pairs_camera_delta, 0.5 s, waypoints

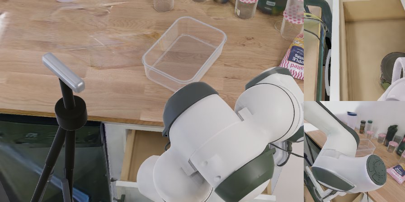R 267 158 1423, -48 50 72, 15 -76 63, 10. Camera 1235, 0 -63 -78

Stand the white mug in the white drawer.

position x=+6 y=+52 z=+58 rotation rx=+0.7 ry=+5.0 rz=+5.6 grip=-10
